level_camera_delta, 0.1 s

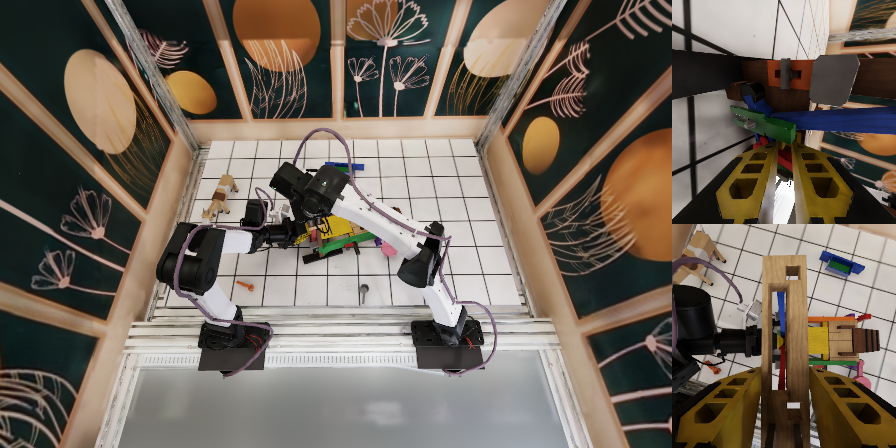R -76 702 459, -14 88 46, 95 -1 30, 42. L -104 882 485, 85 45 26, 43 -89 14, 10. Camera 951, -1 86 51, 100 1 0

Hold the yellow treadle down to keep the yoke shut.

R500498499500500501458 L500500500500500500499
